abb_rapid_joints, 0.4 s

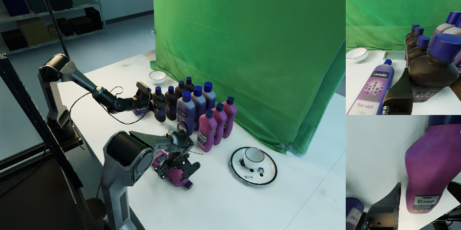R joints 13 101 -53 18 43 82, 272 -169 32, -5 27 -96, -99 -13 2, 99. L joints -45 101 -50 -67 -46 41, 412 95 149, 94 0 -33, 0 -100 0, 72. Camera -8 -550 771, 45 58 -68, 79 -61 0
T_ROB_R: MoveAbsJ [13.0,101.3,-53.0,17.6,42.7,81.8], vmax, fine, tool0;
T_ROB_R: g_MoveTo 99.1;
T_ROB_L: MoveAbsJ [-44.7,100.6,-50.1,-66.5,-46.3,41.4], vmax, fine, tool0;
T_ROB_L: g_MoveTo 72.1;

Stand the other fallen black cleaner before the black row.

T_ROB_R: MoveAbsJ [14.3,103.4,-51.7,20.0,39.1,79.7], vmax, fine, tool0;
T_ROB_R: g_MoveTo 99.2;
T_ROB_L: MoveAbsJ [-43.9,104.3,-49.1,-63.1,-47.9,36.3], vmax, fine, tool0;
T_ROB_L: g_MoveTo 30.7;
